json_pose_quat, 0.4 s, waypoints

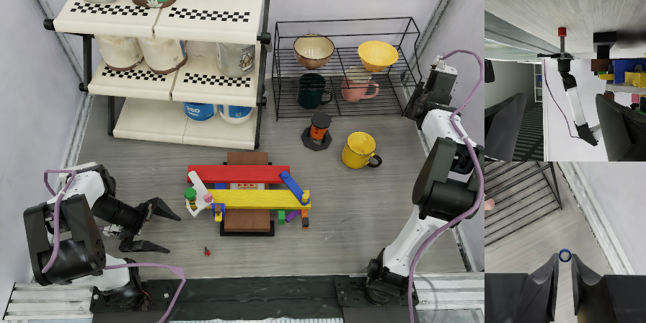R 478 -490 139, 73 -35 -59, -45 -89 -2, 13. L 132 212 98, -17 -68 -71, 97 -25 1, 80. Camera -193 21 953, 53 0 -85, -2 -100 -1
{"right": {"position": [0.478, -0.490, 0.139], "rotation": [0.095, 0.867, -0.212, 0.442], "gripper": 0.013}, "left": {"position": [0.132, 0.212, 0.098], "rotation": [0.234, 0.734, 0.564, -0.298], "gripper": 0.080}}

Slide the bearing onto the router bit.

{"right": {"position": [0.436, -0.329, 0.188], "rotation": [0.017, 0.912, -0.040, 0.409], "gripper": 0.000}, "left": {"rotation": [0.234, 0.735, 0.563, -0.298]}}
